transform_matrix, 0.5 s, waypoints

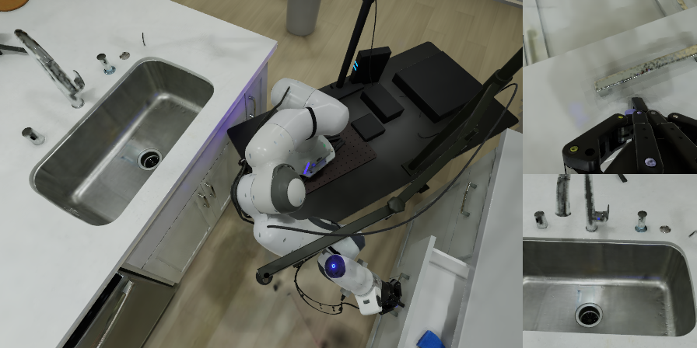R -22 640 112, -53 61 -59, -85 -43 32, 0. Camera 414 448 1230, -21 -38 -90, -88 48 0
matrix: 0.061 -0.846 -0.529 -0.022 -0.667 -0.429 0.609 0.640 -0.742 0.316 -0.591 0.112; gripper: 0.000

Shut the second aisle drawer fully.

matrix: 0.041 -0.849 -0.527 -0.058 -0.678 -0.411 0.610 0.703 -0.734 0.332 -0.592 0.107
